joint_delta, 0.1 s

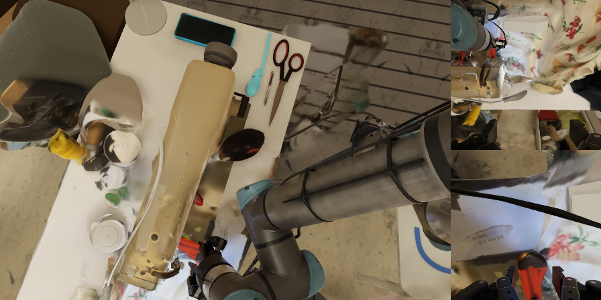R joints 128 -70 125 -161 -106 44, 385 139 35, 37 -5 -93, 15 99 0, 50. L joints 73 -127 112 -103 -83 -16, 367 296 439, 49 -2 -87, 0 100 -2, 88. Camera 358 5 841, 5 -17 -98, -95 -30 0

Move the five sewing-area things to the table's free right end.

R495518500481501496499
